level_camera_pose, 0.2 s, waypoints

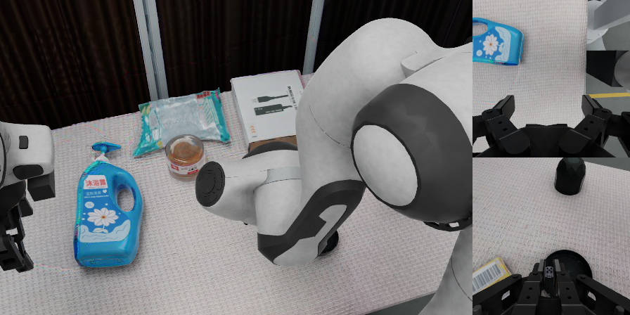R 145 890 559, 57 76 31, 52 -5 -85, 10. L -300 653 374, 2 100 -3, 25 -3 -97, 85. Camera 949, 0 78 62, 100 0 0
R536722390557576531552495415010 L425663343502600497525497403085

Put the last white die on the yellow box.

R536716393536592515558491419000
